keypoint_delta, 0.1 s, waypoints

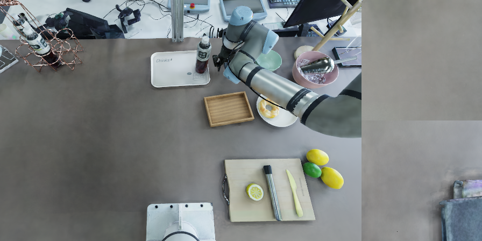R 225 783 595, 0 100 0, 100 0 3, 40. L -846 582 271, -11 99 -1, 99 11 1, 88. Camera 810, 0 93 36, 100 0 0

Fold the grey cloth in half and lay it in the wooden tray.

R500504500505500500495500500
